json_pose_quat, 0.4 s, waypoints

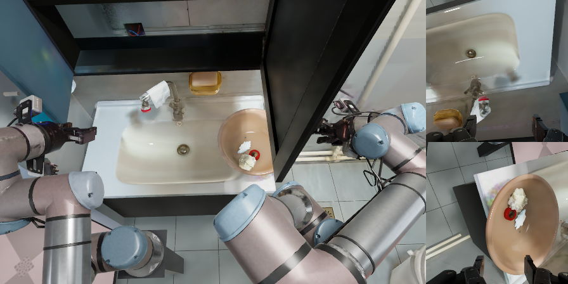R 342 -315 227, 33 46 -82, 26 80 55, 54. L 296 410 395, 65 -16 -75, 24 97 0, 72. Camera -98 32 1008, 48 1 -88, -2 -100 -2
{"right": {"position": [0.342, -0.315, 0.227], "rotation": [0.126, 0.174, 0.939, 0.268], "gripper": 0.054}, "left": {"position": [0.296, 0.410, 0.395], "rotation": [0.353, 0.112, 0.928, -0.044], "gripper": 0.072}}

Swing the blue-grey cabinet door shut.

{"right": {"rotation": [0.126, 0.174, 0.939, 0.267], "gripper": 0.055}, "left": {"position": [0.277, 0.435, 0.392], "rotation": [0.387, 0.143, 0.909, -0.062]}}
